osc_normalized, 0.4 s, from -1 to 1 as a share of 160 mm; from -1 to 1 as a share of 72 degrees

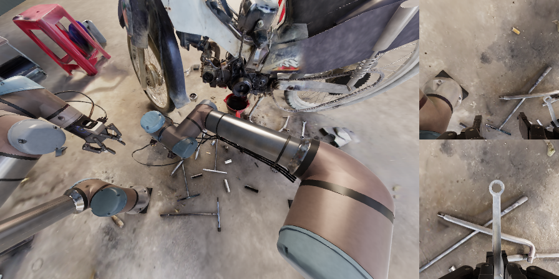R 270 217 162, 0 -1 -100, 97 -26 0, 12. L 228 463 298, -23 -34 -91, 79 -61 3, 50. Camera 72 -2 782, 41 8 -91, 8 -100 -6

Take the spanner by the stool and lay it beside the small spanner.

[0.000, 0.000, 0.000, 0.000, 0.000, 0.000, 1.00, 0.244, -0.393, -0.314, -0.084, 0.026, 0.110, -0.15]
